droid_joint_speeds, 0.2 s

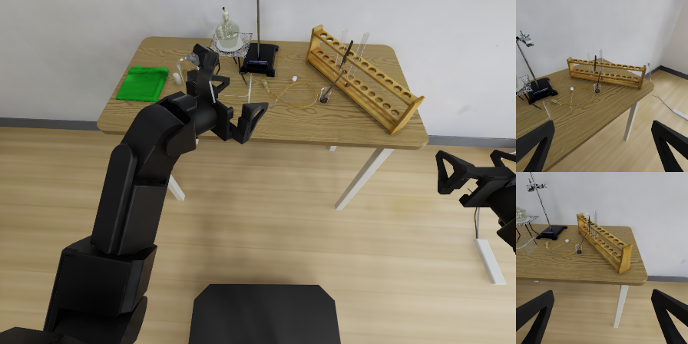R joints 21 21 -23 -121 -30 8 31, 455 -358 283, 97 1 -26, 1 -100 0, 99. L joints 12 -10 -11 110 28 -24 -45, 563 56 330, 72 -66 -22, -68 -73 0, 99. Torso joints 20. Base. Camera 217 27 631, 51 0 -86, 1 -100 0

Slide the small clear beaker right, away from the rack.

[0.00, 0.00, 0.00, 0.00, 0.00, 0.00, 0.00, 0.01, 0.00, 0.00, 0.00, 0.00, 0.00, 0.00, 0.00, 0.01, 0.000, 0.048, 0.007, 0.01]
